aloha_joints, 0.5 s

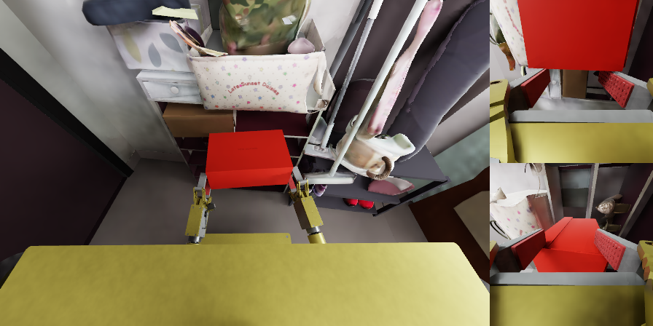R joints -125 76 -143 103 -137 -52 30, 383 -181 45, 97 22 14, 14 2 -99, 72. L joints -52 -90 145 -94 143 59 -26, 363 142 42, 99 -9 14, 14 -2 -99, 73. Torso joints 10. Base. Camera 63 -2 596, 56 0 -83, -1 -100 0
[-0.911, -1.574, 2.532, -1.634, 2.496, 1.031, -0.456, 0.87, -2.177, 1.325, -2.494, 1.794, -2.386, -0.913, 0.520, 0.87, 0.010, 0.000, 0.000, 0.000]

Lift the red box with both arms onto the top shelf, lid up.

[-0.919, -1.630, 2.543, -1.655, 2.500, 1.006, -0.393, 0.87, -2.145, 1.285, -2.474, 1.858, -2.350, -0.857, 0.516, 0.86, 0.010, 0.000, 0.000, 0.025]
